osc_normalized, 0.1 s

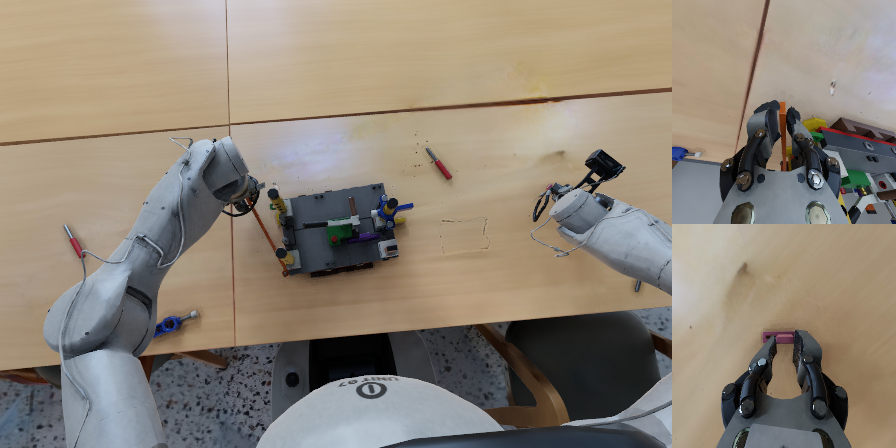R 447 -590 33, 42 -46 -78, -74 -67 0, 23. L 502 235 49, 3 1 -100, 42 -91 0, 8. Camera 238 32 909, 20 -2 -98, -9 -100 0

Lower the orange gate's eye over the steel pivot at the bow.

[0.000, 0.000, 0.000, 0.000, 0.000, 0.000, 1.00, 0.005, -0.012, -0.001, 0.000, 0.009, -0.017, 1.00]
